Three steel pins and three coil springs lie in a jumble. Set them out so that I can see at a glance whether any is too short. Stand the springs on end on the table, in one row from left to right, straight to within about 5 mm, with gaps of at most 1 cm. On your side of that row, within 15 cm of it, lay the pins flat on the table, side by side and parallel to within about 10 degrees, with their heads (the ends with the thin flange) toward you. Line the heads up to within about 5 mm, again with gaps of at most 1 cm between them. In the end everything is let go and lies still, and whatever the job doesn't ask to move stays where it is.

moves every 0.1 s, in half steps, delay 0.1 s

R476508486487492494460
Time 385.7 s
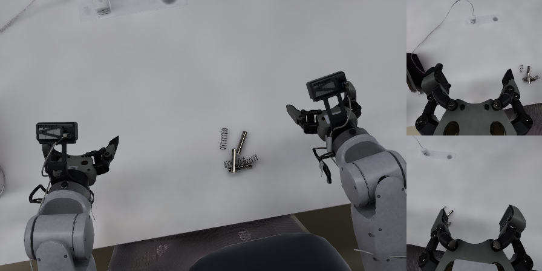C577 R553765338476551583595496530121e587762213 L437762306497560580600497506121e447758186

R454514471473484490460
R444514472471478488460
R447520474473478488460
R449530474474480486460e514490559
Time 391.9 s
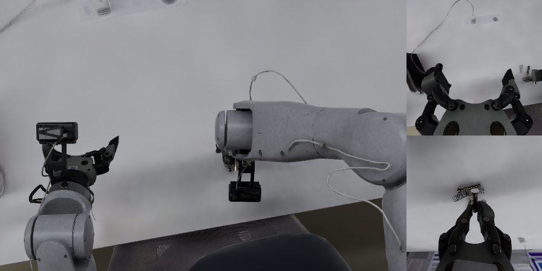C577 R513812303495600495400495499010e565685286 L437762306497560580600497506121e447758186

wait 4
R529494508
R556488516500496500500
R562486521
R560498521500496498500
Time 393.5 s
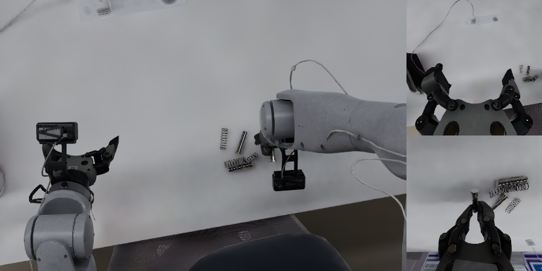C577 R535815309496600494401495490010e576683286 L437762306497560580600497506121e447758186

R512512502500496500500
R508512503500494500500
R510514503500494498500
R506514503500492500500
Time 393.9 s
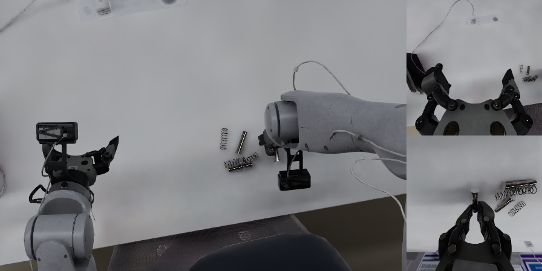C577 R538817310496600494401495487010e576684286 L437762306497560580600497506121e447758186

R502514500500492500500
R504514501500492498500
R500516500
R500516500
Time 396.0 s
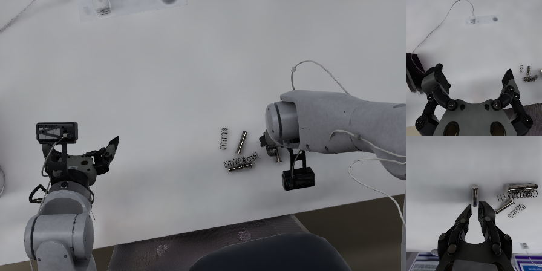C577 R538816310497600494401496483016e575683286 L437762306497560580600497506121e447758186

R424462505500520502505
R439484505500518502500
R461498502500512500500
R469504502500514500500
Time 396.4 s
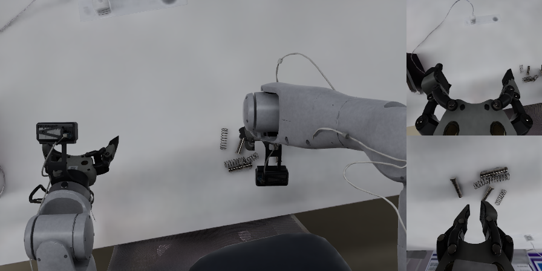C577 R526809311496600494400495497023e571681286 L437762306497560580600497506121e447758186

R471506502500518500500
R478504499500512500500
R482506499500514500500
R484508502500518500500
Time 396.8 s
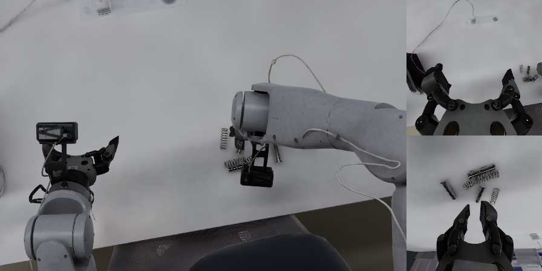C577 R520810312495600495400496508023e569684286 L437762306497560580600497506121e447758186

R488508498500512502500
R490508499500514500500
R492510499500522500500e484504500
R494508499500514500500e480496497
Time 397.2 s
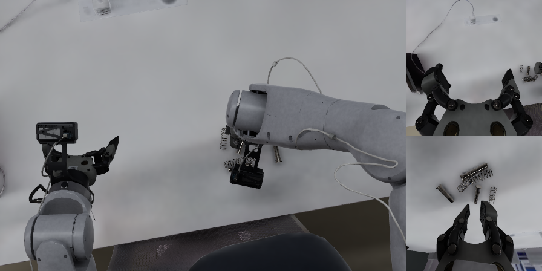C577 R518812312494600496402495520023e568687286 L437762306497560580600497506121e447758186

R500508502500512498500
R497510504500518500500
R498508500500512500500
hold
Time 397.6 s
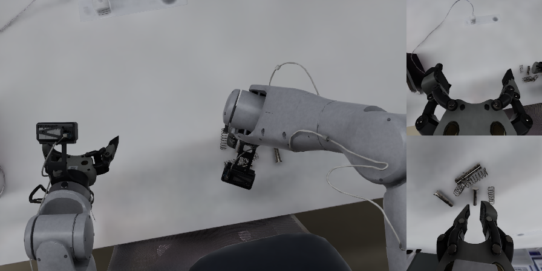C577 R517814312494600497405495530023e566688286 L437762306497560580600497506121e447758186

Re490492499
Re490492499
hold
hold
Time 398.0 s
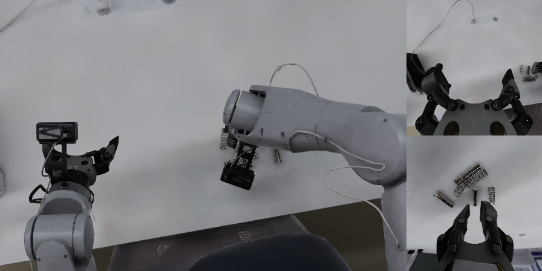C577 R517814312494600497405495531023e565688286 L437762306497560580600497506121e447758186

hold
R500514500
R500524500
R502526498
R500522498
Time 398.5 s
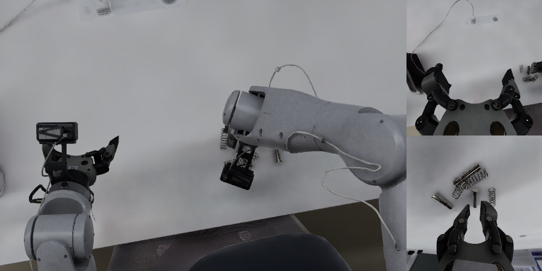C577 R517816313494600497405495532023e564690286 L437762306497560580600497506121e447758186

R500520498
R500518498e482506497
R500516498e480504497
R502510500
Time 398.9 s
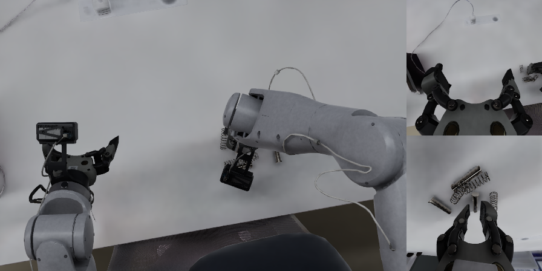C577 R517820312494600497405495532023e563692286 L437762306497560580600497506121e447758186

R500510500
R500514500
R500510498
R500506498500500500484
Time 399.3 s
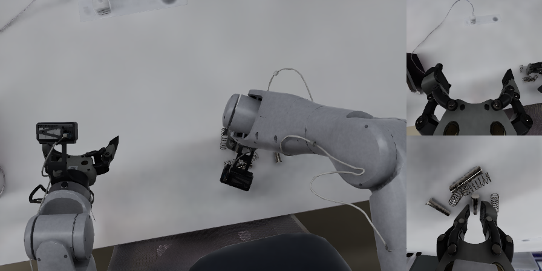C577 R517822313494600497405495532023e561693286 L437762306497560580600497506121e447758186

R500502500500500500484
R500502500500500500491
hold
hold
